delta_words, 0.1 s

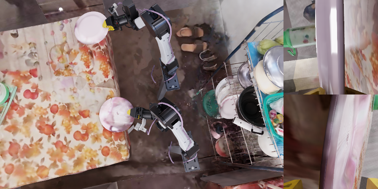R -64 1322 174, -95 30 12, -30 -95 -1, 51. L -211 1188 652, -95 14 -28, 14 99 1, 9. Camera 1646, 0 98 21, 100 0 0

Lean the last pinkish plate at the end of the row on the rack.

R near 1 tipaway 0 close 3 L right 3 down 1 away 1 tipaway 0 close 9
